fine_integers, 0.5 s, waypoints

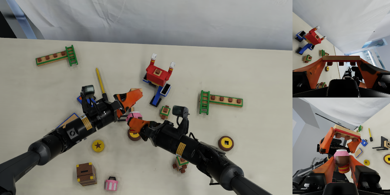R 283 -1 255, 46 88 -13, 30 -30 -91, 41. L 357 12 256, 59 -81 -5, -25 -24 94, 95. Camera -17 -42 989, 46 2 -89, 4 -100 0
28253,-59,25508,-17497,633,-6648,4147,35658,1246,25588,16526,2390,7496,9512

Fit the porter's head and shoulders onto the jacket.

28251,-57,25508,-17497,632,-6648,0,33296,763,26246,16341,2342,7343,5388
